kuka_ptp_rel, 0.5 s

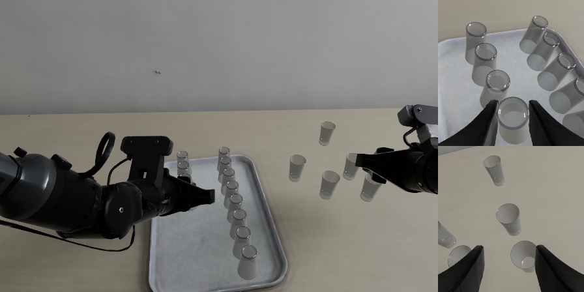R joints -5 98 -33 -21 -20 29, 389 -303 103, 77 7 -63, -8 -98 -21, 44. L joints -41 111 -46 -33 -25 5, 375 50 69, 72 -31 -62, -25 -95 19, 25. Camera 6 -21 462, 78 1 -63, 0 -100 -2

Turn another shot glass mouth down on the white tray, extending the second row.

R: PTP_REL {A1 2.02, A2 2.01, A3 -0.33, A4 14.63, A5 0.28, A6 -20.26}
R: GRIP(44.8)
L: PTP_REL {A1 -1.83, A2 1.46, A3 -1.77, A4 -11.21, A5 -0.91, A6 18.14}
L: GRIP(21.3)
